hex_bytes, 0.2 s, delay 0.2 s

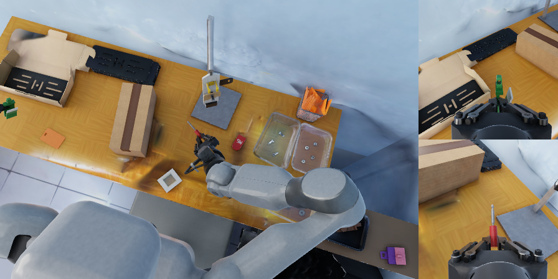R -36 1194 361, -26 71 66, 75 -28 60, 13. L -669 1031 410, 50 74 44, 64 3 -77, 5. Camera 1282, 0 96 28, 100 0 0

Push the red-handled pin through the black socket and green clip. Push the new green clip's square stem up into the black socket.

7B29F071378898A4B5FFF8E49B79FE7768A7823FFF
